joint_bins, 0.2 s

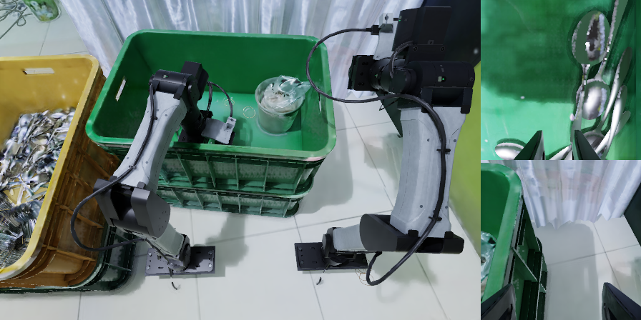R joints -4 81 117 -75 0 0, 330 -253 522, 78 -6 -62, -8 -100 0, 59. L joints -16 92 98 -89 5 89, 280 135 329, 9 -12 -99, -96 25 -12, 21. Camera -120 33 941, 48 0 -87, -3 -100 -2

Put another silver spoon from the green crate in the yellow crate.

128 128 128 128 128 128 156 127 128 122 130 129 133 57
